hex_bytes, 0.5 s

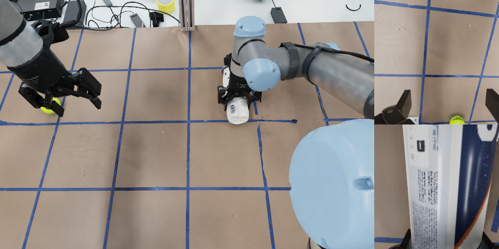R 144 742 424, 1 98 -19, 100 0 6, 74. L -262 474 272, 17 98 -11, 98 -16 11, 88. Camera 774, -4 90 44, 100 4 0

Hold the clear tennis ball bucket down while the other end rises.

7187317EE7C46D974D9C57C77778A6791766712000
